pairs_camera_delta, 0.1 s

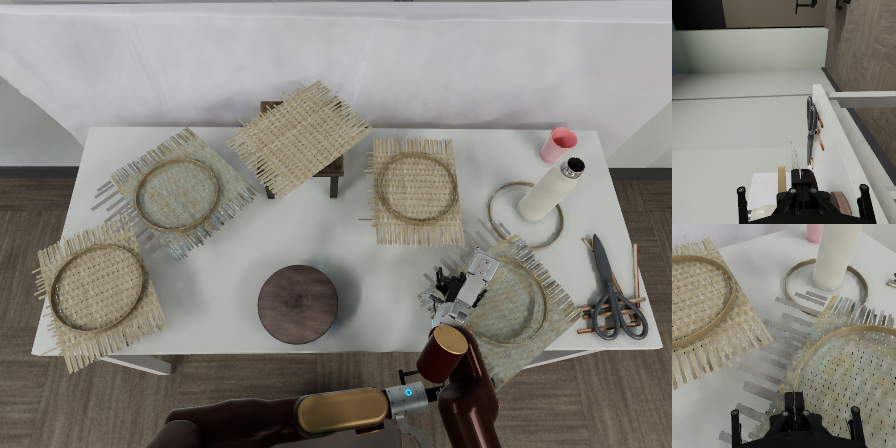R 269 115 931, 38 -40 83, 88 44 -19, 2. L 306 318 871, 98 -17 10, -2 40 91, 2. Camera 994, 3 -40 -91

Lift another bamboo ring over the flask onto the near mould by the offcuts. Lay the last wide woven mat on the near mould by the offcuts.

R: position x=-2 y=+5 z=+7 rotation rx=-0.8 ry=-0.7 rz=+1.1 grip=-2 | L: position x=+0 y=+0 z=+0 rotation rx=+0.0 ry=+0.0 rz=+0.1 grip=-2
